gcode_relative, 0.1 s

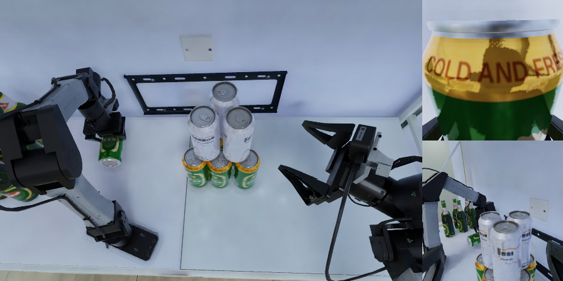R 239 -45 366, 17 98 9, 99 -17 -2, 98. L 245 471 60, -2 -1 -100, 45 -89 0, 66. Camera -1 3 787, 42 21 -88, 37 -93 -5

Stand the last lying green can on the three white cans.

T1 G91 G1 X0.0 Y0.0 Z0.0 A0.0 B0.0 C0.0 S98.2
T2 G91 G1 X1.0 Y-2.4 Z3.7 A0.0 B-0.8 C-0.1 S24.9
